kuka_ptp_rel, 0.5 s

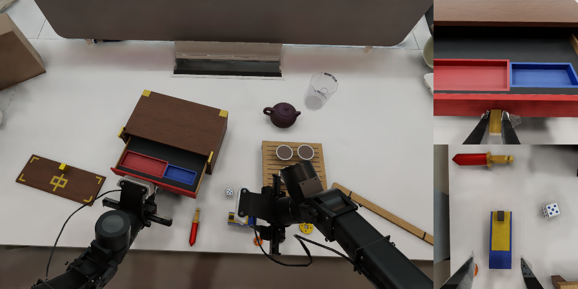R joints 23 97 64 -41 -28 -58, 294 -90 70, 4 52 -85, 100 -8 0, 43. L joints -26 85 21 38 -12 -5, 350 170 64, 86 -22 -46, -25 -97 0, 10. Camera 154 -3 750, 44 2 -90, 5 -100 0

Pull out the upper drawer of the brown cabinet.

R: GRIP(43.2)
L: PTP_REL {A1 -0.37, A2 -1.93, A3 -1.48, A4 -0.51, A5 -0.36, A6 -0.19}
L: GRIP(0.0)
